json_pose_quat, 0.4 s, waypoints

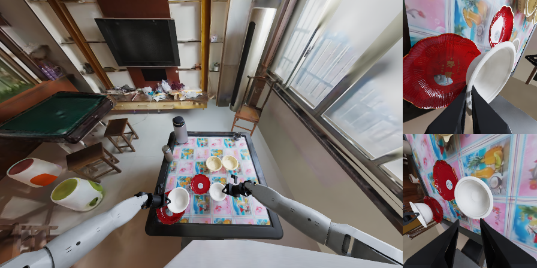R 378 -114 117, 10 55 -83, -15 -82 -56, 41. L 312 282 120, 9 -56 -82, 14 -81 57, 8. Base. Camera 156 60 1010, 66 0 -75, 0 -100 0
{"right": {"position": [0.378, -0.114, 0.117], "rotation": [0.291, -0.952, 0.087, -0.027], "gripper": 0.041}, "left": {"position": [0.312, 0.282, 0.120], "rotation": [0.298, 0.951, 0.080, 0.023], "gripper": 0.008}, "base": [0.000, 0.000, 0.000]}

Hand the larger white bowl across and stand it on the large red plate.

{"right": {"position": [0.381, -0.153, 0.092], "rotation": [0.293, -0.952, 0.086, -0.025], "gripper": 0.042}, "left": {"position": [0.286, 0.337, 0.112], "rotation": [0.295, 0.952, 0.082, 0.019], "gripper": 0.000}, "base": [0.000, 0.000, 0.001]}
